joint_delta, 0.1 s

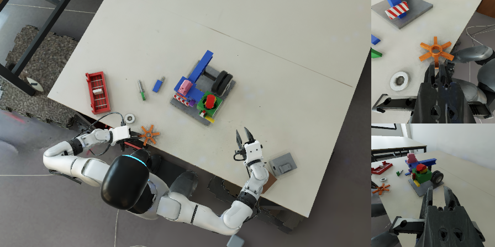R joints -24 -92 36 14 86 -13 48, 337 -249 222, 74 65 -20, 67 -74 8, 26. L joints 11 71 -30 -19 -38 -5 -23, 195 118 22, 46 -72 -52, -84 -54 0, 9. Camera 27 -169 1398, 21 9 -97, 41 -91 0

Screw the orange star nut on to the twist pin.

R517528508442345354378498 L490496534436457493526491
